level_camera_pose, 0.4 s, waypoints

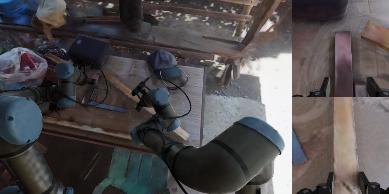R -25 939 535, -28 86 43, 65 -15 74, 41. L -332 921 655, 9 89 44, 98 0 -20, 58. Camera 992, 0 86 52, 100 0 0
R494735384472586543565485574041 L417730414509589544598500480058

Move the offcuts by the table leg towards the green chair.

R495731383471586543566485574001 L421717387503599513598500480087
